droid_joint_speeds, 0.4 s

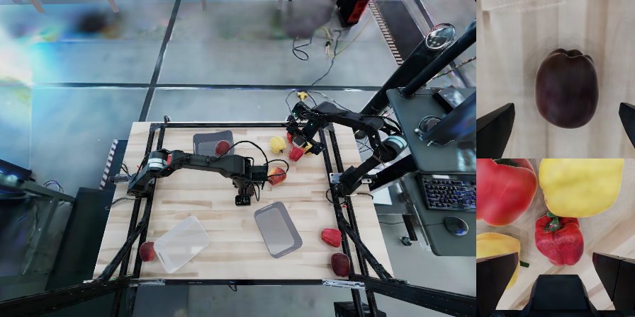R joints -52 93 62 -60 -7 -93, 198 -274 87, -10 11 -99, -75 -66 0, 80. L joints -1 129 110 -63 -1 -1, -5 -7 85, 1 -14 -99, -100 -2 0, 78. Camera -254 15 932, 42 0 -91, 0 -100 -1

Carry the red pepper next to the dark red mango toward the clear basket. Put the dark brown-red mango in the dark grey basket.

[0.05, 0.14, -0.27, 0.41, 0.00, 0.05, 0.00, 0.00, 0.10, -0.23, 0.33, 0.00, 0.00, 0.02]
